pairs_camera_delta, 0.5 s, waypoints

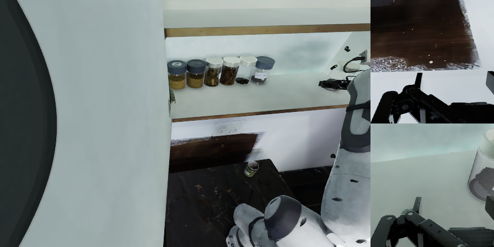R 622 -169 619, 5 -31 95, 100 4 -4, 88. L -354 178 793, -1 27 96, -100 6 -2, 88. Camera 1091, 0 -70 -72

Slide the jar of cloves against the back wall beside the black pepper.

R: position x=+80 y=-4 z=-6 rotation rx=+0.4 ry=+4.8 rz=+5.0 grip=+1
